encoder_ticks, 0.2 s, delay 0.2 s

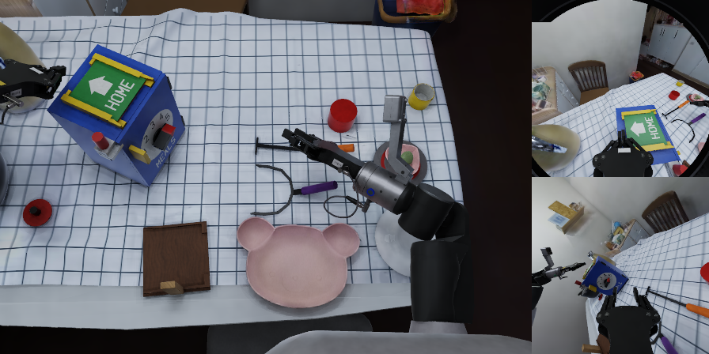R joints -2 -11 4 -96 20 47 36, 475 14 154, 61 77 -18, 40 -49 -77, 37. L joints -19 56 -2 -84 -23 45 -54, 544 404 262, 68 -40 -61, -51 -86 1, 0. Camera 116 73 856, 37 -1 -93, -1 -100 0
2023,1926,2097,954,2281,2587,2458,37,1834,2680,2023,1087,1781,2556,1434,0

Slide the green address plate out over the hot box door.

2112,1924,1959,1188,2528,2514,2356,34,1767,2668,2089,1144,1796,2529,1429,0
